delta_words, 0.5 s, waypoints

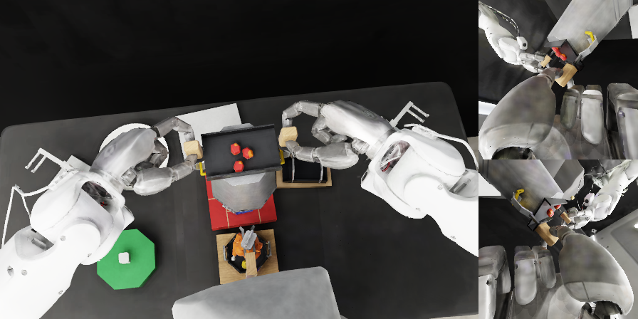R 81 685 272, -82 57 -2, 2 -1 -100, 14, tips -38 -84 194, -37 -106 194, -19 -77 100, 0 -79 94, 19 -84 81. L -77 689 251, 80 57 18, -24 3 97, 15, tips -40 86 193, -39 109 194, -17 76 101, 2 78 95, 21 81 85. Camera 1073, 0 95 32, 100 0 0

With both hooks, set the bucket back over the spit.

R down 148 tipright 3 close 14t500500500i500500500 L down 143 tipleft 3 close 15t500500500i500500500r500500500
